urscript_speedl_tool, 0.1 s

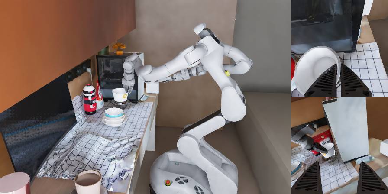R 136 621 2086, -89 37 27, 39 28 88, 119. L -143 707 2061, -6 85 52, 97 17 -15, 10. Base. Camera 850, 0 34 94, 100 0 0

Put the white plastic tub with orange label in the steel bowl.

speedl(in_tool([0.000, 0.000, 0.000, 0.00, 0.00, 0.00]), a=5) # right
rq_move(3) # right
speedl(in_tool([-0.078, 0.016, 0.107, -0.06, -0.02, -0.03]), a=5) # left
rq_move(255) # left
set_base([0.000, 0.000, 0.00])
